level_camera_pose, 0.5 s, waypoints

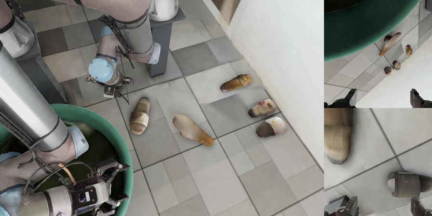R -143 875 569, 9 89 44, -99 3 15, 87. L -55 650 80, 76 55 34, 5 -57 82, 87. Camera 1003, 6 90 44, 100 -7 0
R464719392509589544401503515087 L486663270576555534505443582087

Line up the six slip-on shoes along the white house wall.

R449719400509591542402500520087 L486663270576555534505443582088
